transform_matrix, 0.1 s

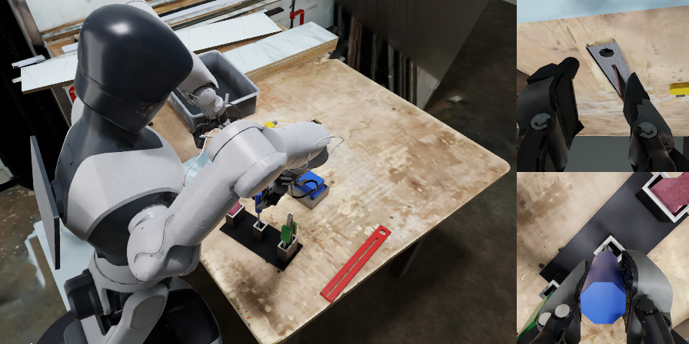R 297 -131 182, -47 20 -86, 39 92 0, 21. L 409 230 93, 36 -13 -92, 22 97 -5, 31. Camera -51 -719 1037, 35 59 -73, 86 -51 0
right matrix: -0.788 0.393 -0.475 0.297 0.339 0.920 0.199 -0.131 0.515 -0.004 -0.857 0.182; gripper: 0.021
left matrix: -0.907 0.219 0.359 0.409 0.185 0.974 -0.127 0.230 -0.378 -0.049 -0.925 0.093; gripper: 0.031

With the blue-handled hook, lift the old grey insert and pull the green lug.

right matrix: -0.793 0.394 -0.465 0.300 0.339 0.919 0.200 -0.129 0.506 0.001 -0.862 0.220; gripper: 0.000
left matrix: -0.907 0.218 0.359 0.409 0.184 0.975 -0.127 0.230 -0.378 -0.049 -0.925 0.093; gripper: 0.030
